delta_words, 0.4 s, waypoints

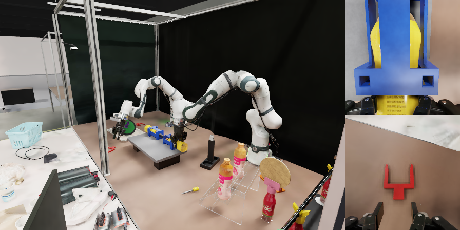R -497 673 1580, -27 87 -42, -84 0 55, 48. L 47 616 1301, 1 100 -2, 79 0 61, 56. Camera 755, 0 28 96, 100 0 0

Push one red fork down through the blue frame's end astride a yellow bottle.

R right 0 open 1 L left 1 away 4 tipaway 0 close 40
